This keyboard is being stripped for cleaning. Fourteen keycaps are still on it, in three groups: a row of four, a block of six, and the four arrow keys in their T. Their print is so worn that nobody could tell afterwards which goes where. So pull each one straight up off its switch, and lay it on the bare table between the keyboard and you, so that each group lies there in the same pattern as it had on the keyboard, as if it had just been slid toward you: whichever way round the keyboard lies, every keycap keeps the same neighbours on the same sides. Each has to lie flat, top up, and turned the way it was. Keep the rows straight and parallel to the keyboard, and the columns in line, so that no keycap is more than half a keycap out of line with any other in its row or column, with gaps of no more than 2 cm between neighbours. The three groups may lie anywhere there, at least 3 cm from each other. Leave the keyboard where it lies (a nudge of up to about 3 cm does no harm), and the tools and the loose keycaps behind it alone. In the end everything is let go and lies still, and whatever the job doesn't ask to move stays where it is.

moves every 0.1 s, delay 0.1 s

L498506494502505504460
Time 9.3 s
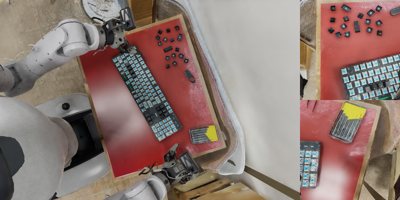C586 R539723210567559544555500416121e432716150 L493714323579557523529499404121e375712283

L497512488504510508460
L496518481506516513460
L494522476508521516460
L494523475509523517460
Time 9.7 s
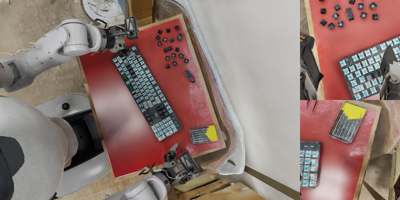C586 R539723210567559544555500416121e432716150 L491721315572569511506510401063e376711289

L494524475509523518460
L494524475509523518476e513489539
L495524476509523517489e515487541
L494525479510524518500
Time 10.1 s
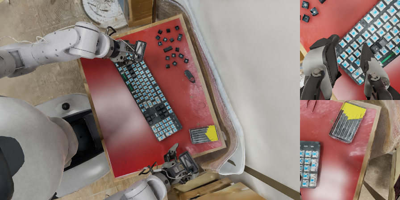C586 R539723210567559544555500416121e432716150 L488732304553585499469519407023e381707303

L494526478510524518500
L496527479509523517500e531466555
L494530485510523518500e538460552
L495530492511524518500
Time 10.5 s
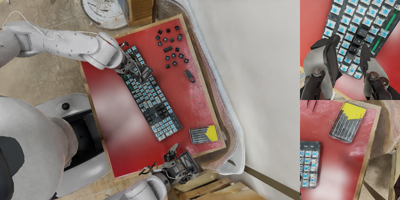C586 R539723210567559544555500416121e432716150 L485744294528596496435516426023e393697318

L498529495511524518500
L500522499509518514500e542473513
L502514503507514510500e532478507
L502506503503507505500
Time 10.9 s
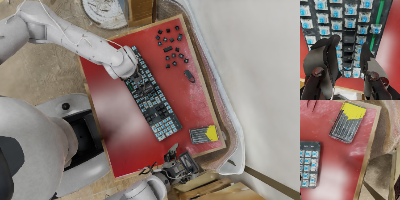C586 R539723210567559544555500416121e432716150 L484754292507600502414507449023e407688325

L502501501
hold
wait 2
L500505500
L499510500
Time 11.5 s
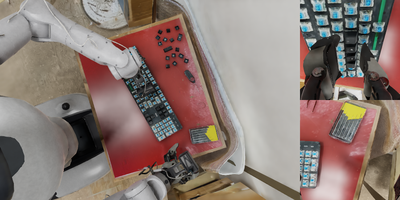C586 R539723210567559544555500416121e432716150 L484755292507600503414507450023e410685326

L499514500
L499516500e507490505
L499512500e509485508
L500506505
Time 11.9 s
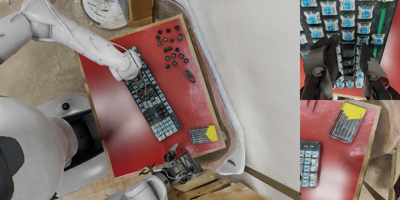C586 R539723210567559544555500416121e432716150 L484760291506600502414506450023e411685326

L500502503501500500483
L500501501501500500483
L500500501501500500491
L500500501500500500491
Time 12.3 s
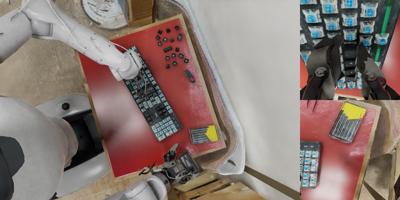C586 R539723210567559544555500416121e432716150 L484761292506600503413507450015e412682327

L500500500500500500491
L501495501
L501491501
L501481501e506481511
L502474501e508475514
L503481503
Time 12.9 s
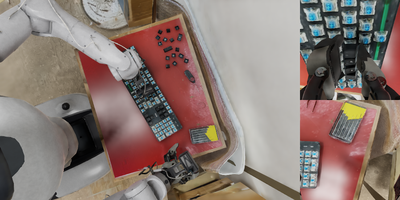C586 R539723210567559544555500416121e432716150 L484756291505600502414506450015e413680329

L501494502
L498501502
L499500501
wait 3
L486500489
L472500478499500502490
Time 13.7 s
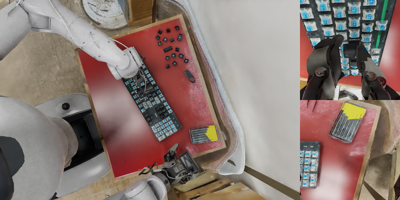C586 R539723210567559544555500416121e432716150 L483753291507600503414507449015e413676331

L459504467498501503490
L454505464498500504490e493497505
L464522473498501504490e499498502
L480537486
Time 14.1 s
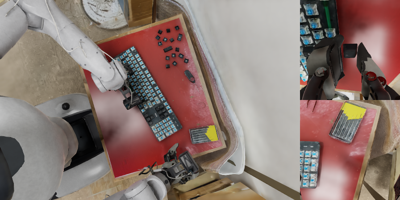C586 R539723210567559544555500416121e432716150 L467757278502600500414502450015e410678332

L491532495
L494520496
L500508499499500500514e507495501
L500504499499500500508e508491502
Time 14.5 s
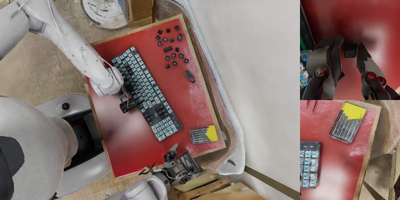C586 R539723210567559544555500416121e432716150 L464766276501600500414500450017e410679331

L502500502
hold
hold
hold
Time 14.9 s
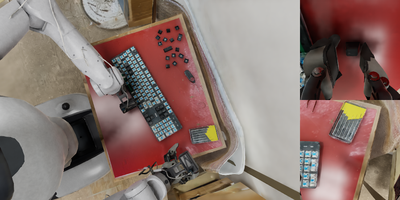C586 R539723210567559544555500416121e432716150 L465766277501600500413501450023e412676332

hold
L501485501
L502471502501500499500
L516470515502500497500
L526477527501501497500e506477510
L533488538502500497500e507478508
